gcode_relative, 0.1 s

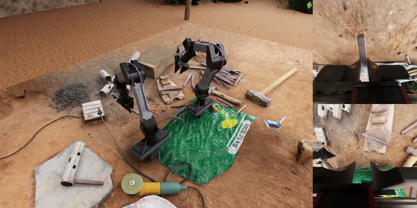R 261 -293 271, 57 15 -81, -30 -88 -37, 49. L 323 127 98, -5 -8 -100, 9 -99 7, 18. Camera -538 734 966, 56 -56 -61, -71 -71 0

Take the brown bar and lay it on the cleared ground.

T1 G91 G1 X-10.3 Y-22.2 Z-3.0 A-2.5 B-0.7 C-2.0 S54.6
T2 G91 G1 X-0.7 Y2.6 Z-13.8 A0.4 B0.1 C0.2 S0.0
